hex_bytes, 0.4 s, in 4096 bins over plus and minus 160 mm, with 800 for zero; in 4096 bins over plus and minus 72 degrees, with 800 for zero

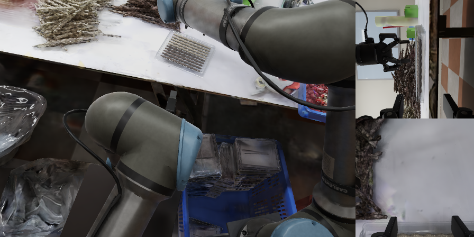R 143 699 732, 7 98 16, 92 0 -38, 70. L 59 731 440, 15 1 99, 0 100 -1, 52. Camera 745, 9 89 44, 99 -10 0

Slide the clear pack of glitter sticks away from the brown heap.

7D27FC92E80080080034982280B978800800800664
